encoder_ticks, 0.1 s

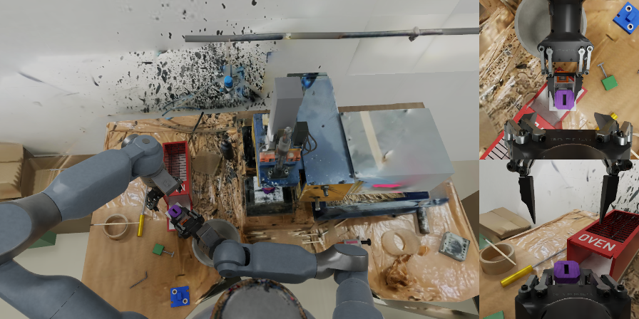R joints -24 72 -51 108 55 -24 44, 425 221 108, 65 62 -43, 69 -73 -1, 39. L joints 107 49 -65 -101 -26 -8 63, 437 232 185, -4 -2 -100, -68 73 1, 88. Camera 48 24 1187, 47 -3 -88, -5 -100 1
1778,2871,1468,3277,2668,1777,2554,39,3268,2601,1310,893,1751,1957,2769,88

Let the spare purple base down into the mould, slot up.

1772,2867,1463,3269,2659,1790,2552,0,3268,2601,1310,893,1751,1957,2769,88
